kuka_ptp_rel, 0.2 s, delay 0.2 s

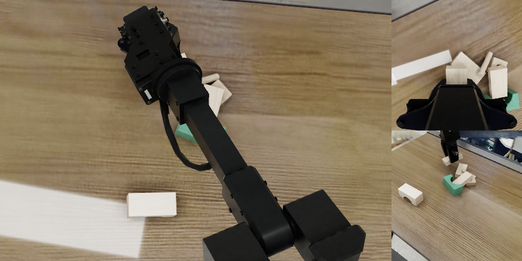R joints 20 33 -5 -17 62 57, 389 100 50, 10 -24 -97, -49 -86 16, 27. Camera 150 199 725, 23 -20 -95, -4 -98 19

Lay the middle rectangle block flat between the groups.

PTP_REL {A1 -0.04, A2 -0.02, A3 -0.14, A4 0.00, A5 0.08, A6 -0.04}
GRIP(16.1)
